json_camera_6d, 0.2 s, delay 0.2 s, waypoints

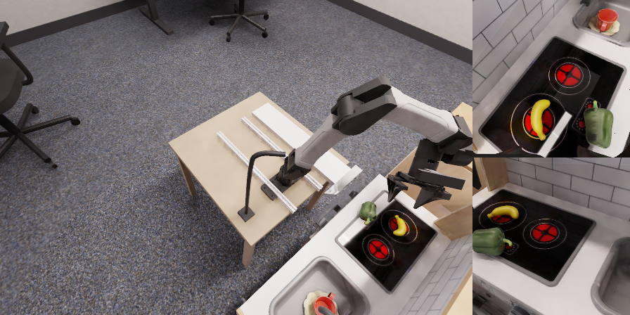R 507 135 719, -18 96 22, -95 -23 23, 69. Camera 743, 0 -56 -83
{"arm": {"position": [0.507, 0.135, 0.719], "rotation": [-0.273, 0.168, -0.947, -0.945, -0.230, 0.232], "gripper": 0.069}}

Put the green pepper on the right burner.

{"arm": {"position": [0.448, 0.128, 0.708], "rotation": [-0.379, 0.247, -0.892, -0.912, -0.265, 0.314], "gripper": 0.074}}
